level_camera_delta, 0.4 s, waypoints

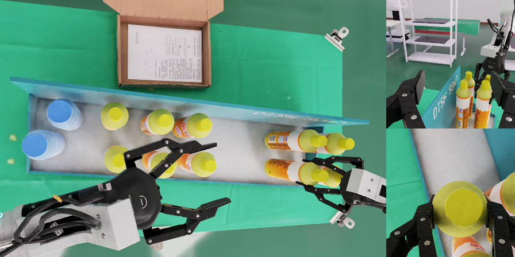R 455 682 -78, -51 84 19, 34 0 94, 49. L 157 439 -47, 97 0 25, 25 0 -97, 75. Camera 889, 26 96 3, 96 -26 0

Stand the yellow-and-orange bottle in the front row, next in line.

R496514498499500501484 L500500500500500500501
